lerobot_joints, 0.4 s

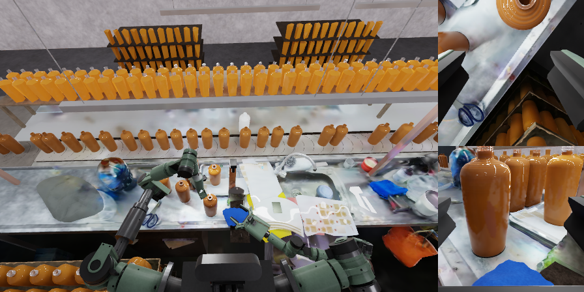R joints 107 -63 -140 -119 -36 25 70, 347 -60 144, 64 77 -4, 77 -64 0, 75. L joints 5 89 -49 -92 -81 128 -42, 399 133 291, 1 0 -100, -83 -56 -1, 60. Camera -86 8 1276, 62 1 -78, -1 -100 -2
{"right_j1.pos": 106.6, "right_j2.pos": -63.3, "right_j3.pos": -140.2, "right_j4.pos": -118.9, "right_j5.pos": -36.1, "right_j6.pos": 24.7, "right_j7.pos": 69.7, "right_grip.pos": 100, "left_j1.pos": 5.4, "left_j2.pos": 89.3, "left_j3.pos": -48.6, "left_j4.pos": -91.9, "left_j5.pos": -81.3, "left_j6.pos": 127.9, "left_j7.pos": -42.2, "left_grip.pos": 79}

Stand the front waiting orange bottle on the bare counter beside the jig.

{"right_j1.pos": 106.6, "right_j2.pos": -63.3, "right_j3.pos": -140.2, "right_j4.pos": -118.9, "right_j5.pos": -36.1, "right_j6.pos": 24.7, "right_j7.pos": 69.7, "right_grip.pos": 99, "left_j1.pos": 5.4, "left_j2.pos": 89.1, "left_j3.pos": -48.8, "left_j4.pos": -92.1, "left_j5.pos": -81.5, "left_j6.pos": 128.1, "left_j7.pos": -42.3, "left_grip.pos": 80}
